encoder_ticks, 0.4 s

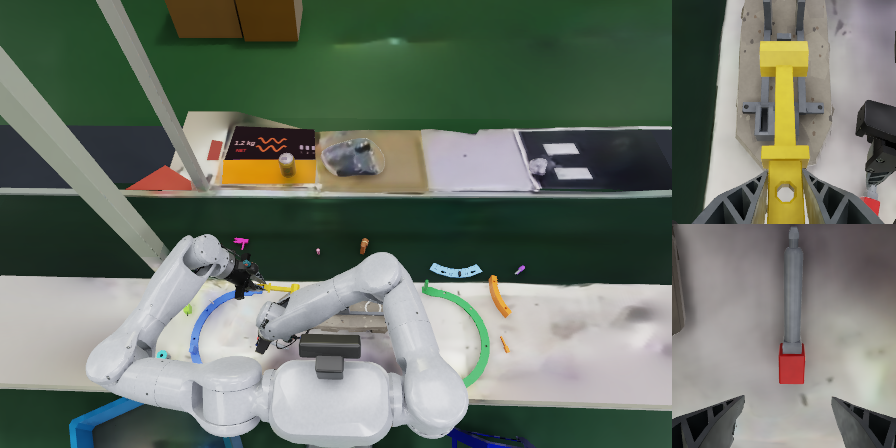R joints -6 -102 -27 -91 -57 -34 38, 237 232 77, 11 32 -94, -95 32 0, 46. L joints 54 -15 -48 -103 -22 18 -75, 350 236 193, 1 -53 -85, -100 -2 0, 18. Camera -124 -32 1317, 53 4 -85, 3 -100 -2
1976,884,1743,1014,1400,1662,2483,46,2666,1876,1499,881,1796,2253,1191,18

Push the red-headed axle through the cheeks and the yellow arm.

1970,865,1743,1042,1404,1644,2475,46,2666,1876,1499,881,1796,2253,1191,0
